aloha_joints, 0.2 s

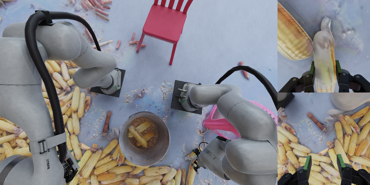R joints 49 -11 -46 -117 -2 95 -132, 452 -314 460, -24 9 -97, 65 75 -9, 58. L joints 14 34 2 -142 -40 170 99, 378 463 26, -5 -11 -99, -67 -73 12, 44. Camera 212 -40 1145, -20 -4 -98, -21 98 0
[0.236, 0.594, 0.030, -2.479, -0.691, 2.960, 1.724, 0.49, 0.857, -0.198, -0.811, -2.037, -0.037, 1.662, -2.298, 0.64]

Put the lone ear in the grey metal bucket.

[0.087, 0.390, 0.210, -2.542, -0.528, 2.769, 1.559, 0.04, 0.857, -0.198, -0.811, -2.037, -0.037, 1.662, -2.298, 0.64]
